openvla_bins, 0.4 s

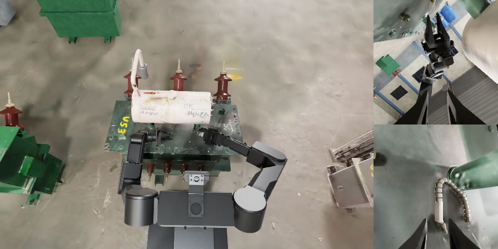R 116 70 1357, -41 -9 91, 29 -96 3, 25. L -92 75 1245, 99 3 15, 6 -97 -22, 22. Camera 1251, 2 -47 -88

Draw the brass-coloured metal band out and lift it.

122 126 142 128 128 128 64 128 128 128 128 128 128 57
